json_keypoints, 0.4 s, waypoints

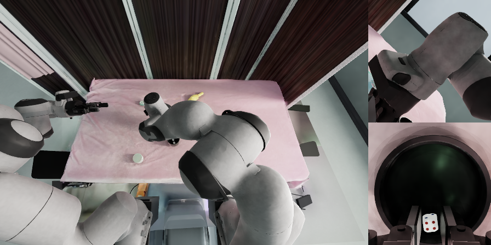R 479 136 26, 0 0 -100, 63 -78 0, 16. L 487 399 263, 5 -100 1, -70 -3 71, 85. Camera 119 -5 877, 42 0 -91, 0 -100 0
{"right": {"points": [479.0, 135.7, 146.5, 467.8, 149.7, 26.4, 490.5, 121.5, 26.5]}, "left": {"points": [481.7, 518.4, 261.9, 450.4, 397.1, 299.8, 524.2, 400.0, 225.6]}}

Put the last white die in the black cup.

{"right": {"points": [480.9, 137.0, 176.4, 474.7, 145.0, 56.4, 487.6, 129.1, 56.4]}, "left": {"points": [481.5, 518.5, 261.9, 450.2, 397.2, 299.8, 523.8, 400.1, 225.7]}}
